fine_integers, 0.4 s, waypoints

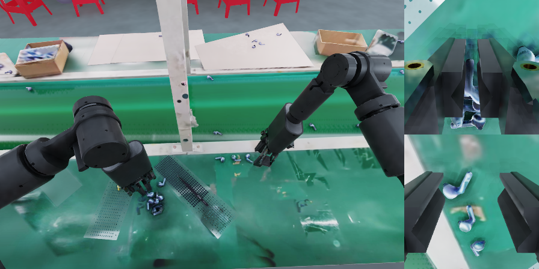R 623 -217 56, 4 18 -98, -98 20 0, 38. L 522 137 34, 0 0 -100, 65 -76 0, 8. Base. Camera 308 -45 613, 58 1 -81, 1 -100 -1
62332,-21744,5638,-18938,23139,1811,3847,52162,13659,3390,-29477,-10811,-7,772,0,0,0

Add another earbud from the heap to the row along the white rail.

62486,-21739,6143,-18937,23123,1789,3956,49713,6988,5135,-27510,-16854,1143,137,-26,-14,-3
